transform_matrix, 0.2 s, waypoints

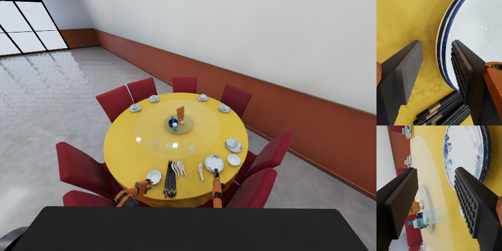R 452 -195 129, 93 -16 -34, -33 6 -94, 35. L 394 276 41, 48 -14 -87, 83 -25 50, 28. Base. Camera 54 3 958, 73 0 -68, 1 -100 1
right matrix: -0.172 -0.333 0.927 0.452 -0.985 0.059 -0.161 -0.195 -0.001 -0.941 -0.338 0.129; gripper: 0.035
left matrix: 0.284 0.829 0.482 0.394 0.959 -0.246 -0.141 0.276 0.002 0.502 -0.865 0.041; gripper: 0.028
base: 0.000 0.000 0.000

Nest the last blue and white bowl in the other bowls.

right matrix: -0.172 -0.333 0.927 0.452 -0.985 0.057 -0.162 -0.195 0.001 -0.941 -0.338 0.128; gripper: 0.036
left matrix: 0.284 0.829 0.482 0.395 0.959 -0.246 -0.141 0.276 0.002 0.502 -0.865 0.041; gripper: 0.017
